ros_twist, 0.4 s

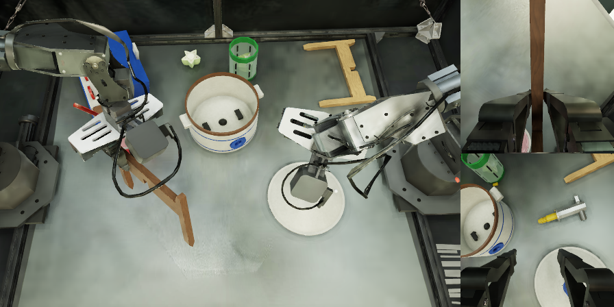R 23 -169 176, 49 8 -87, -27 -93 -24, 48. L -35 159 187, -30 -1 -95, -66 73 20, 12. Camera -317 -14 778, 44 -1 -90, -3 -100 0

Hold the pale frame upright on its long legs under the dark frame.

right_twist: {linear: {x: 0.081, y: -0.098, z: -0.010}, angular: {x: -0.30, y: 0.21, z: 0.23}}
right_gripper: {position: 0.049}
left_twist: {linear: {x: 0.010, y: 0.019, z: 0.023}, angular: {x: -0.07, y: -0.23, z: -0.41}}
left_gripper: {position: 0.000}
